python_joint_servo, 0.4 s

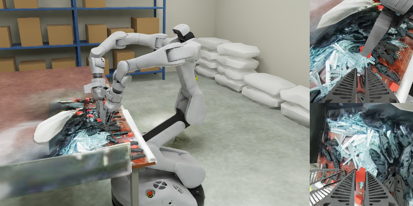R joints 29 -28 -114 -78 164 -45 -37, 395 33 143, 6 37 -93, 16 -92 -36, 28. L joints -39 57 122 -113 -90 45 -6, 371 101 141, 22 -39 -89, -83 -55 4, 21. Base. Camera 642 1671 828, -33 -88 -34, -94 35 0
right.servo_j([0.508, -0.482, -1.981, -1.359, 2.867, -0.777, -0.650])
right.gripper.move(0.028)
left.servo_j([-0.685, 1.000, 2.124, -1.975, -1.573, 0.790, -0.107])
left.gripper.move(0.021)
base.move(0.000, 0.000, 0.000)

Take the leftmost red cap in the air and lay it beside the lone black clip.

right.servo_j([0.465, -0.511, -1.923, -1.410, 2.925, -0.698, -0.698])
right.gripper.move(0.024)
left.servo_j([-0.680, 1.100, 2.132, -1.992, -1.210, 0.648, -0.440])
base.move(0.000, 0.000, 0.001)
